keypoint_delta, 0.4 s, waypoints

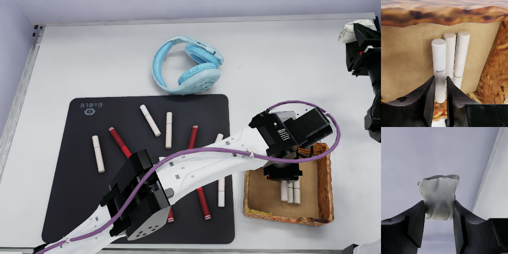R 354 519 486, 7 6 100, 0 100 -6, 37. L 196 701 211, 31 94 16, 95 -29 -11, 14. Camera 737, -4 89 45, 100 4 0

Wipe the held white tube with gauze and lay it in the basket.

R500500499498538498498463502 L500500500486505503512497499
